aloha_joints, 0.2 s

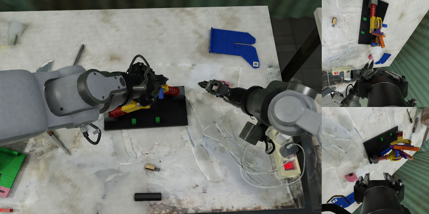R joints 15 18 -69 116 -39 7 -26, 498 -154 134, 54 46 -70, 17 76 62, 46. L joints 104 59 -69 -122 81 -12 4, 462 -37 271, 43 -54 -72, 90 30 32, 0. Camera 119 -7 996, 35 -2 -94, -5 -100 0
[1.816, 1.032, -1.212, -2.122, 1.421, -0.217, 0.068, 0.00, 0.260, 0.307, -1.196, 2.023, -0.675, 0.117, -0.453, 0.53]

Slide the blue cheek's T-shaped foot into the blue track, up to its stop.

[1.816, 1.032, -1.212, -2.122, 1.421, -0.217, 0.068, 0.00, 0.276, 0.399, -1.101, 1.845, -0.380, 0.138, -0.651, 0.53]
